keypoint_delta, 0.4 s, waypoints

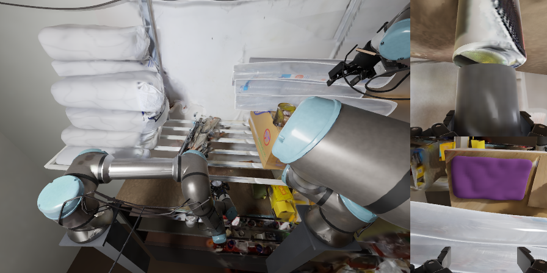R 537 254 620, 2 88 48, -100 1 2, 87. L 77 1062 706, -24 31 92, -97 1 -26, 82. Camera 1236, -1 65 76, 100 1 0

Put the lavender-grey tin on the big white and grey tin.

L498509499538499510459500489
